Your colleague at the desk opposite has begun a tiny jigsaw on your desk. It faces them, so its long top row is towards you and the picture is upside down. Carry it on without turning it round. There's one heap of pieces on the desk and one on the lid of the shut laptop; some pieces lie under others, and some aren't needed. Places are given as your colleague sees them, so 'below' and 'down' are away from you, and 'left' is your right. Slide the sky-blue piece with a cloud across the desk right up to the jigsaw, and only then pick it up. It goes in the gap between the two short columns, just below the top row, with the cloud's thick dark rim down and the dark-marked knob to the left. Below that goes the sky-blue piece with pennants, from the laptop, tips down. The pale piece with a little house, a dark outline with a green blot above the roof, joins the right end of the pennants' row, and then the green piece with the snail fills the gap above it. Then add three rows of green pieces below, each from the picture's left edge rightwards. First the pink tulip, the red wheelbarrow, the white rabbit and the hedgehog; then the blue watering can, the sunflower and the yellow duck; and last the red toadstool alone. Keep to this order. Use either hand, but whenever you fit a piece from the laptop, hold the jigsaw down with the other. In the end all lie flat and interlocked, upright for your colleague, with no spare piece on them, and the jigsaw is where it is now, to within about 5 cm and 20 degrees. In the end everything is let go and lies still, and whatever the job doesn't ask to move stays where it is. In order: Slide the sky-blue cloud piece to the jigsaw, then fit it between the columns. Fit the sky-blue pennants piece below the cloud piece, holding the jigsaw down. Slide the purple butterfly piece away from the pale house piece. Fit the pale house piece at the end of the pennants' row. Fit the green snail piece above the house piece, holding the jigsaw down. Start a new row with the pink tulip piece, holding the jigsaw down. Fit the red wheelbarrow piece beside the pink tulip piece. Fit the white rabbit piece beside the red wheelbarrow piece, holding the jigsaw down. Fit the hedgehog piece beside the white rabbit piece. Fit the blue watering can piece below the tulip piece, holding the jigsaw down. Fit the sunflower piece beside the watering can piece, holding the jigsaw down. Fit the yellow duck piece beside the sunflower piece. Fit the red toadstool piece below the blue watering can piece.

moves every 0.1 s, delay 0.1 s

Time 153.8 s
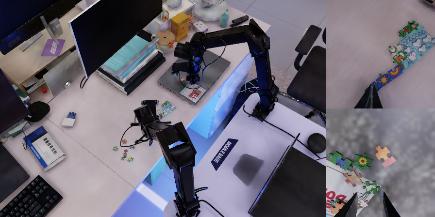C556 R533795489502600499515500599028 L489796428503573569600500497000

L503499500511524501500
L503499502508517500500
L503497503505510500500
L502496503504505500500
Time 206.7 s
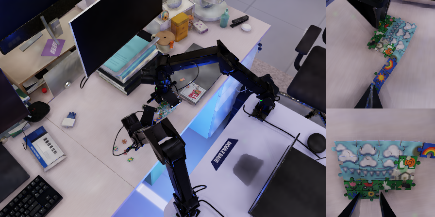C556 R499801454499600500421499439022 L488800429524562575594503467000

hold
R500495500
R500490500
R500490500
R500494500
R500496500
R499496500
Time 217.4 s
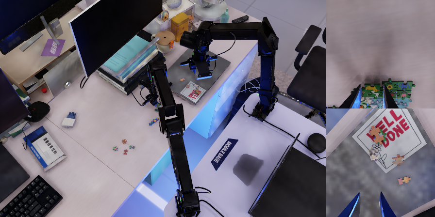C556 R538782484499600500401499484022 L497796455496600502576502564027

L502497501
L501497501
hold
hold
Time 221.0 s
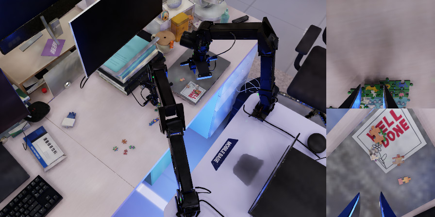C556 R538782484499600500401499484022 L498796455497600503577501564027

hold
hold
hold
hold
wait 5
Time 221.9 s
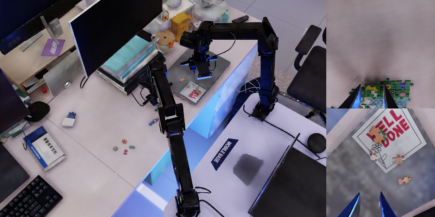C556 R538782484499600500401499484022 L497796455497600503577501564027

hold
L500500500500501500514
hold
L500500500500500500496
L500500500500500500491
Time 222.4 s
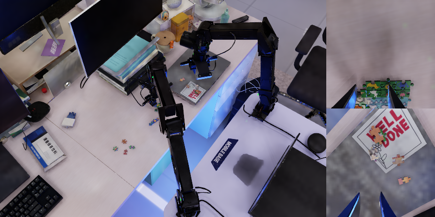C556 R538782484499600500401499484022 L497796455497600503578501563036

L500500500500500500495
hold
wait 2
L500495500
L500491500
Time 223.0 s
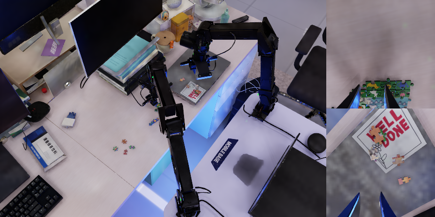C556 R538782484499600500401499484022 L497796455497600503578501563029

L500493500
L501498499
hold
hold
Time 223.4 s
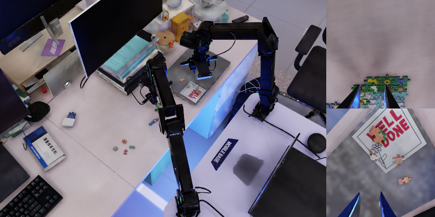C556 R538782484499600500401499484022 L497794455497600503578501563029

hold
hold
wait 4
L497496497
L495492494501499501500
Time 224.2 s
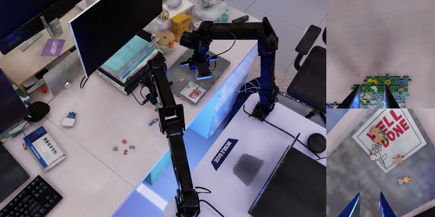C556 R538782484499600500401499484022 L498795454497600502578501563029

L486489485502498502500
L477486479504497503500
L465488468504497504500
L457491459504496504500
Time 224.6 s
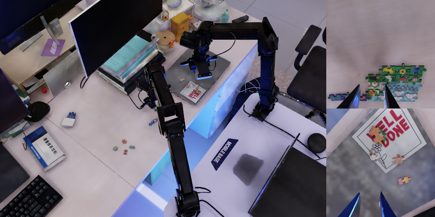C556 R538782484499600500401499484022 L494792447496600503576501565029

L450493451505496505500
L447494447505496505500
L446496445505496506500
L446499444504497506500
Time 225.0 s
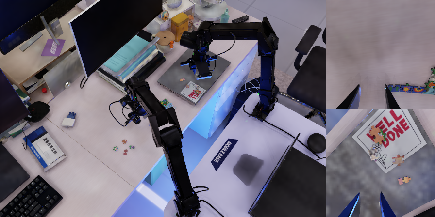C556 R538782484499600500401499484022 L477791426493600506571501570029

L450501448504497506500
L454503452503498505500
L464505463503498504500
L471506471503499504500
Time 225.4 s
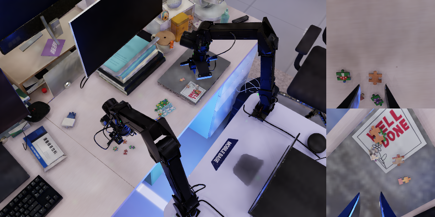C556 R538782484499600500401499484022 L460793405487599508567502575029

L482509483503500503500
L488510491502500502500
L494506498
L496502500
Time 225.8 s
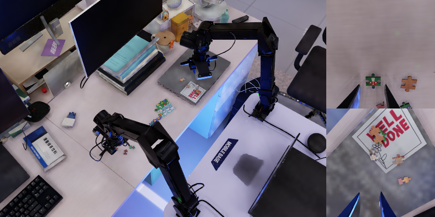C556 R538782484499600500401499484022 L454796398484598510565503576029

L498501500
hold
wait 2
L500503500501501501500
L501505501
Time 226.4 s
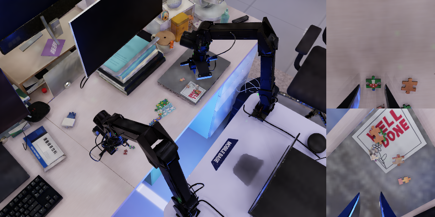C556 R538782484499600500401499484022 L453797398484598511566503575029

L500505501
L498504501
L499503500
hold
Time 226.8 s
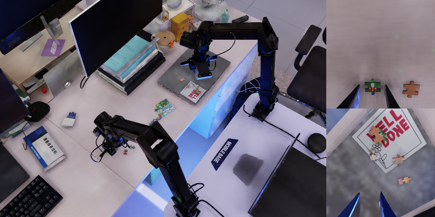C556 R538782484499600500401499484022 L453798398483598512566503575029

hold
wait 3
L500501500500500500484
L500501500500500500484
L499501499499500501490
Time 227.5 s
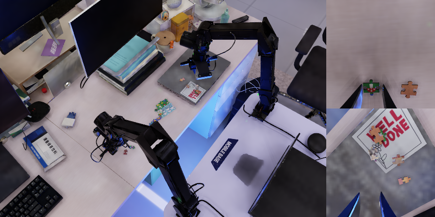C556 R538782484499600500401499484022 L454798399484598513567501575021

L500501498499500501495
L499501498499500501495
L499501498499500501495
L499501498499500500505
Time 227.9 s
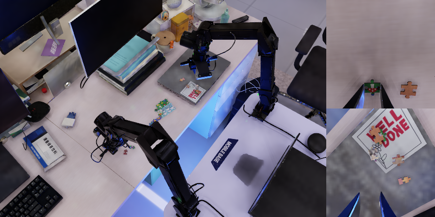C556 R538782484499600500401499484022 L454798399484598513567501574019

L499501498
L500501498
hold
L500498498
L499496498
L500493498
L501489500
L502485505
L503483509
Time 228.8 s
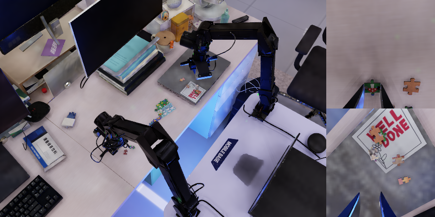C556 R538782484499600500401499484022 L454797398484598511567503574019

L511483517502501501500
L518484525
L527485538503502500500
L532486545503502499500
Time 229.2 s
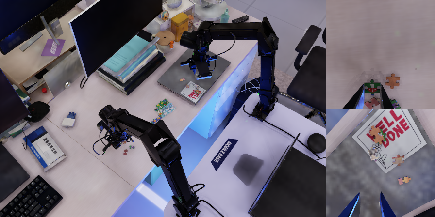C556 R538782484499600500401499484022 L458793404483598511569504572019

L541490554502503499500
L546494558501502498500
L550495562501502498500
L551495564501501498500
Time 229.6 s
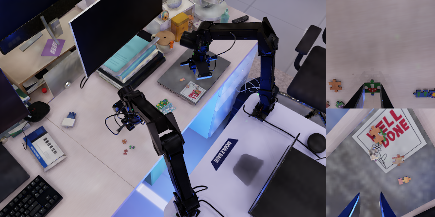C556 R538782484499600500401499484022 L473791425484598513573503568019

L550497562501501499500
L549498559501502499500
L542499551
L538499546500501498500
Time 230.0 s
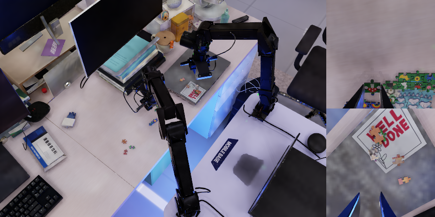C556 R538782484499600500401499484022 L491792449484598514577503564019

L530501535
L524503526499501498500
L515504515
L510504508
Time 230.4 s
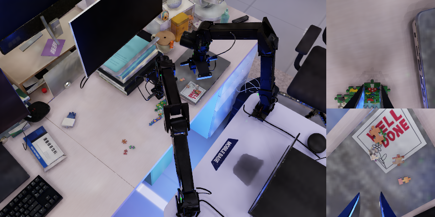C556 R538782484499600500401499484022 L501794463486598514578502562019

L505501502
L503499499
L502497499
L502492502
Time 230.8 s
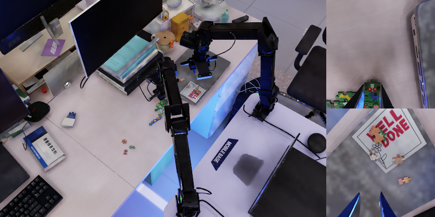C556 R538782484499600500401499484022 L503797463486598512578503562019

L502492502
L502492502
L502492502
L502492502
L502493502
L502495501
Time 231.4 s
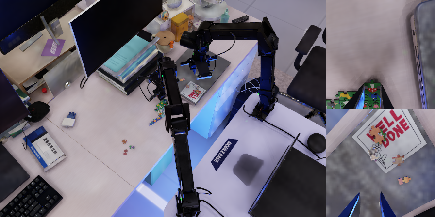C556 R538782484499600500401499484022 L503797463486598513578503563019

L502497501
L501499501
L501500500
hold
